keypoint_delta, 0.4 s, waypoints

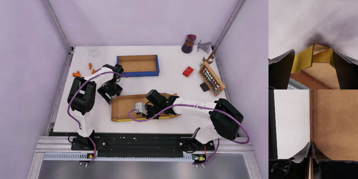R 62 921 326, -58 82 -3, -6 -1 100, 3. L -158 931 456, -25 97 -5, 65 20 73, 77. Camera 966, -2 87 49, 100 2 0

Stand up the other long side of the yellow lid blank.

R500506505500500519503499510 L481498472558487525532527532
